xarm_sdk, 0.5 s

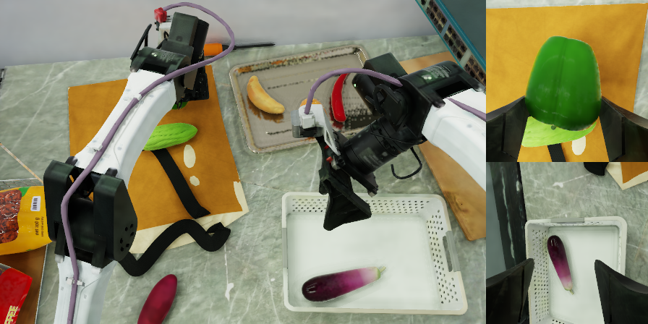R 261 -105 183, -21 70 -68, 91 -12 -40, 72. L 565 153 94, 63 25 -73, 17 -97 -18, 77. Camera 21 38 804, 46 -3 -89, -8 -100 -1
right.set_servo_cartesian([260.8, -104.7, 183.0, -149.2, -37.7, 62.3])
right.set_gripper_position(697)
left.set_servo_cartesian([565.2, 152.6, 93.7, -166.0, -40.9, 0.4])
left.set_gripper_position(746)

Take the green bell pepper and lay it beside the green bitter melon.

right.set_servo_cartesian([203.3, -141.3, 149.9, -170.4, -21.1, 95.9])
right.set_gripper_position(613)
left.set_servo_cartesian([562.5, 167.4, 85.5, -163.5, -39.3, -0.5])
left.set_gripper_position(352)
